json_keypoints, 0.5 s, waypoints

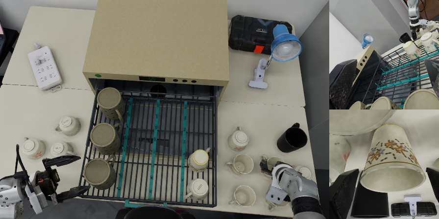R 284 -369 63, 42 -12 -90, 27 96 0, 79. L 180 189 298, 29 -96 3, -71 -23 -66, 77. Camera 78 -20 958, 40 3 -92, 7 -100 0
{"right": {"points": [234.5, -354.5, 171.5, 270.9, -416.5, 63.4, 298.1, -321.1, 63.4]}, "left": {"points": [145.2, 303.9, 294.7, 145.0, 177.7, 266.4, 214.0, 200.2, 330.1]}}

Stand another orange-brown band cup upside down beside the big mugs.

{"right": {"points": [237.6, -357.8, 161.1, 274.1, -419.0, 53.0, 301.4, -325.9, 53.0]}, "left": {"points": [144.8, 303.5, 295.7, 145.0, 177.5, 266.7, 214.0, 199.8, 330.0]}}
